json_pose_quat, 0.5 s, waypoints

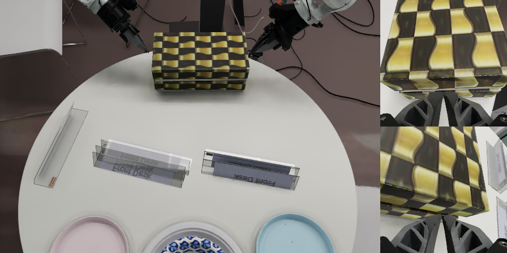R 300 -213 112, 46 63 -63, 81 -2 58, 0. L 312 111 114, 7 -64 -76, -99 2 -10, 0. Camera 964 -94 803, -50 1 -87, 2 100 0
{"right": {"position": [0.300, -0.213, 0.112], "rotation": [0.023, -0.568, -0.700, -0.432], "gripper": 0.000}, "left": {"position": [0.312, 0.111, 0.114], "rotation": [0.210, 0.647, -0.681, 0.273], "gripper": 0.000}}

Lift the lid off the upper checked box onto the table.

{"right": {"position": [0.298, -0.195, 0.107], "rotation": [0.024, -0.570, -0.699, -0.430]}, "left": {"position": [0.309, 0.094, 0.109], "rotation": [0.212, 0.644, -0.685, 0.268]}}
